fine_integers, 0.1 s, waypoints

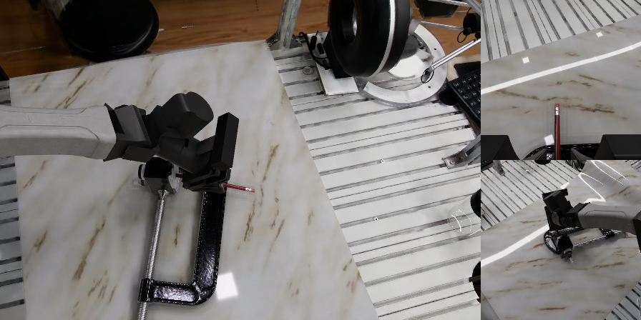R 577 30 49, 69 -28 -67, -37 -93 0, 29. Camera 482 -291 819, 17 42 -89, 96 -25 7
57678,3018,4864,26870,-5088,11961,2881

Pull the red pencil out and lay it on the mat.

57542,3245,4212,27092,-4946,11728,2944
